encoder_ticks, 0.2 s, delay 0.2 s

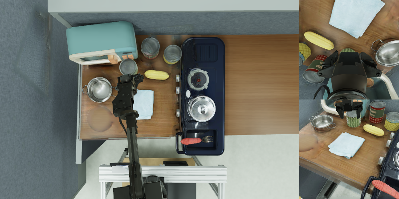R joints 9 22 1 2 54 166, 402 66 79, 19 1 -98, -37 93 -6, 51. Camera 348 -10 748, -2 2 -100, -2 -100 -2
2146,2295,2064,2073,2665,3932,51

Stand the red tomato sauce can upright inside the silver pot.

2064,2299,1968,2080,2670,4015,50
